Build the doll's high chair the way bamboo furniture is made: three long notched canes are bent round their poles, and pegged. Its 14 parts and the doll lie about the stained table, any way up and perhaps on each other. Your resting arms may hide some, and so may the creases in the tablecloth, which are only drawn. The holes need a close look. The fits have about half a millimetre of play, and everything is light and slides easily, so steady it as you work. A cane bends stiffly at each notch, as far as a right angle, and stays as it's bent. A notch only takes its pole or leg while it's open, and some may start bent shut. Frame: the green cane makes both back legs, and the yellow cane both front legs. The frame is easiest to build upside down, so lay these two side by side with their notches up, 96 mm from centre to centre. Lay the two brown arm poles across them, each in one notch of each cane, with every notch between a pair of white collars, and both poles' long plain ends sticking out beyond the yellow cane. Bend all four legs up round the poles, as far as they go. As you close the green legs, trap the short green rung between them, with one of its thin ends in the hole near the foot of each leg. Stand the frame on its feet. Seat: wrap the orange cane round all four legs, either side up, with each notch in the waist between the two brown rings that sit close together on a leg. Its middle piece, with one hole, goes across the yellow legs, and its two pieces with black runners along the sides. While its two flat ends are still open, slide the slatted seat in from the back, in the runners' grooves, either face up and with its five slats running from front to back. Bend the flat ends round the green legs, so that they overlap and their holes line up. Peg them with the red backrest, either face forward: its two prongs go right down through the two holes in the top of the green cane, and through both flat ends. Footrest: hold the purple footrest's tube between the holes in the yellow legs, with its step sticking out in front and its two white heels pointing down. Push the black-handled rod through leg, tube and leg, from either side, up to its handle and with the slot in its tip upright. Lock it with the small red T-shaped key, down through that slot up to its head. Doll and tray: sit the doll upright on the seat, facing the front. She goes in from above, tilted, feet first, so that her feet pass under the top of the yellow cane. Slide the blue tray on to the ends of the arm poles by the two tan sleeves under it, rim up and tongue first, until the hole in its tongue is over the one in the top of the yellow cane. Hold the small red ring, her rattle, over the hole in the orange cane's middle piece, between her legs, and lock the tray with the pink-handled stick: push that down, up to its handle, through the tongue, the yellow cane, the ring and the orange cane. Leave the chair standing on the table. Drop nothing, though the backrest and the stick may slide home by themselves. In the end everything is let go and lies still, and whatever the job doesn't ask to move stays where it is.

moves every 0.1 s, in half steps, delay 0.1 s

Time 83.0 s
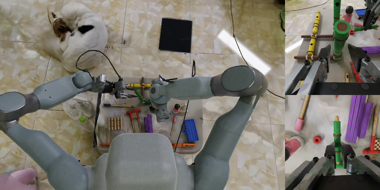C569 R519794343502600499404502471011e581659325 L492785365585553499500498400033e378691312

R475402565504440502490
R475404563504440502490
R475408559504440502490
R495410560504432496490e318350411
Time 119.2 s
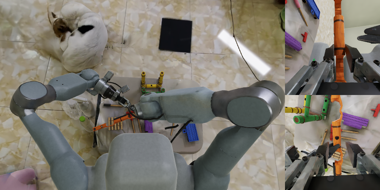C569 R500762337489596527532529410034e568627299 L495773333582520446508403477020e391696325

R500532502496498498500e469502516
R498526504e471500511
R499522510
R498522506
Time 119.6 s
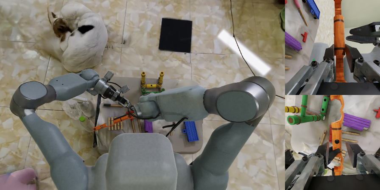C569 R500768338490596525533527410034e564628303 L495773333582520446508403477020e391696325

R498518502
R498516504
R498516504
R498516504
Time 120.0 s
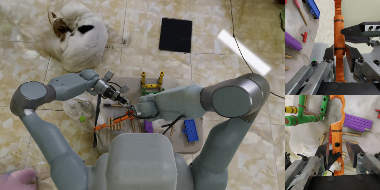C569 R500771338490596525533527410034e562630306 L495773333582520446508403477020e391696325

R498516504
R498510502500500500476
R498504502500500500476
R498502502500500500483
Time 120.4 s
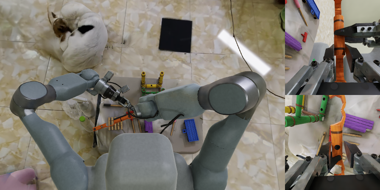C569 R499773339490596525533527410020e561631307 L495773333582520446508403477020e391696325

R498502500500500500490
R498502500500500500490
R498500500500500500490
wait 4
L500500500500500500514
L500500500500500500511
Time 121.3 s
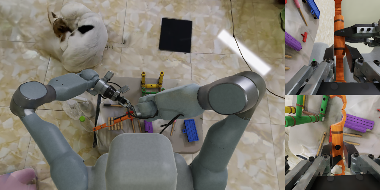C569 R499773339490596525533527410020e561631307 L495773333582520446508403477022e391696325

L500500500500500500508
hold
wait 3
L492498506
L485496511
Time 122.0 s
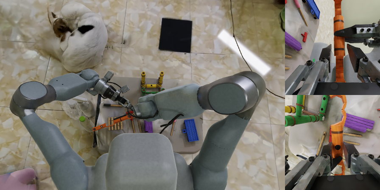C569 R499773339490596525533527410020e561631308 L494773333582519445508403477029e391695325

L467496524e514476507
L452494532e516470509
R505514486496506500490 L458498530
R508526470492512500490 L471500521
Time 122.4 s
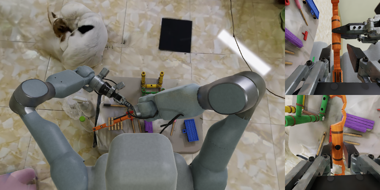C569 R499774338490596525531527409020e561632309 L487771339582519446508403477029e393692326

R518534427486526497490 L488502507
R524534391480538497490 L496504504e518482509
R524556381476538497490 L498504500e521480511
R523574395478536497490 L496504500
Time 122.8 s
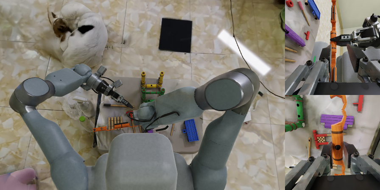C569 R503782320496599514506514401020e558638315 L486770340582520446508403477029e394690327

R520604425480530495490 L496502500
R516624453484524495490e484636609
R511618475488518497490e517654603 Le514488507
R505604476488514499490 Le516486509
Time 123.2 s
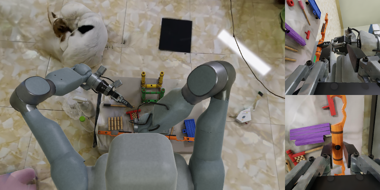C569 R506804310500600504488504401020e553655329 L486770340582519446508403477029e395689328

R500572492496506500490 L498504498
R502548498e529580529
R502522498e537556518
R498508492
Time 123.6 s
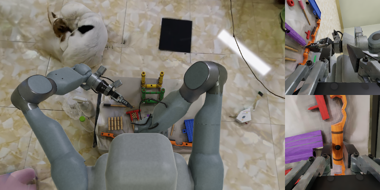C569 R506815309500600502485502401020e555671337 L486771340582520446508403477029e397688328

hold
hold
hold
R500500500500500500514
R500500500500500500507
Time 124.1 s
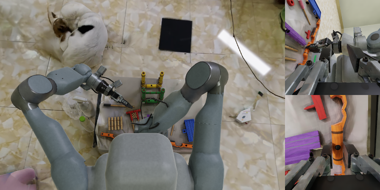C569 R506815309500600502485502401022e557673338 L485771340582520446508403477029e397688328

hold
hold
hold
hold
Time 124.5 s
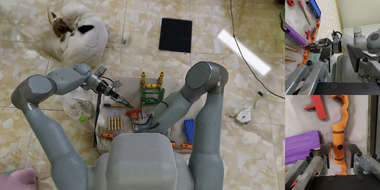C569 R506815309500600502485502401027e557673338 L485771340582520446508403477029e397688328

R500490500
R500480500
R502460502e531480490
R504448504500504500500e539468484
R519464517506528504500
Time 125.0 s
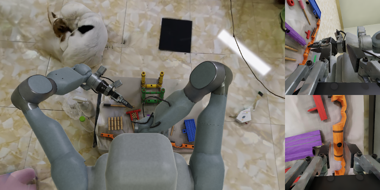C569 R507809309500600501484502401027e563670336 L485771340582520446508403477029e397688328

R538484532510550506500
R554496533510560504500
R556500535512562505500e589522478
R556500533510562506500e595530477
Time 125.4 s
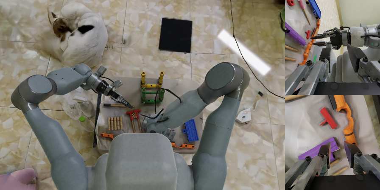C569 R516807317498599512445509417027e576669332 L485771340582520446508403477029e397688328

R555504525508562508500
R555504531510562506500
R555504529510562506500
R555502531510562506500
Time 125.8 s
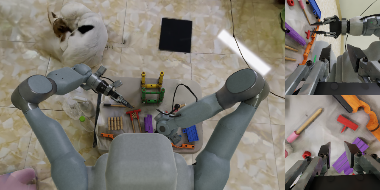C569 R527807324500598520413509452027e593674326 L485771340582520446508403477029e397688328

R555504529508562506500e570536463
R555504531510564506500e568542463
R552504533510564506500
R548502532510560506500
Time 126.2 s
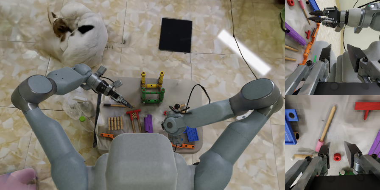C569 R539808330506596526400507497027e605680319 L485771340582520446508403477029e397688328

R546502534510558506500
R535502524508542504500
R523502515506526502500e523524481
R510502504502512502500e515518489
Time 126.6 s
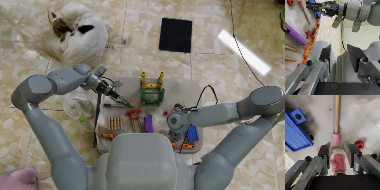C569 R546808334512595529404503529027e612684314 L485771340582520446508403477029e397688328

hold
hold
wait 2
R500510508500500502494
R499520512500500502494
